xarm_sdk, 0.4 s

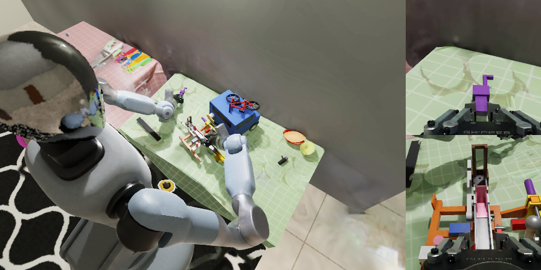R 483 51 68, 9 72 -69, 98 -17 -5, 33. L 648 378 26, 75 40 -52, 48 -88 1, 15. Camera -15 -393 1122, 41 36 -84, 67 -75 0
right.set_servo_cartesian([483.5, 51.4, 67.5, -176.0, -46.5, 77.1])
right.set_gripper_position(268)
left.set_servo_cartesian([647.8, 377.9, 26.1, 178.7, -58.8, 29.8])
left.set_gripper_position(126)

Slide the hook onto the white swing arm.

right.set_servo_cartesian([483.4, 51.5, 67.5, -176.0, -46.5, 77.1])
right.set_gripper_position(274)
left.set_servo_cartesian([590.3, 349.1, 64.2, 178.7, -58.9, 17.0])
left.set_gripper_position(0)
